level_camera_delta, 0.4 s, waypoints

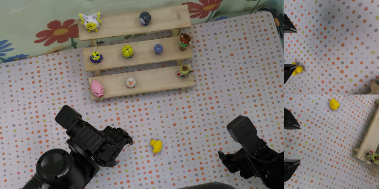R 232 1066 130, -26 89 36, 80 -1 60, 56. L -56 1104 128, 30 95 -2, 59 -17 79, 57. Camera 1196, 0 97 25, 100 0 0

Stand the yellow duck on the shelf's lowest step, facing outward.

R559471497501522499501 L565535532461465473499
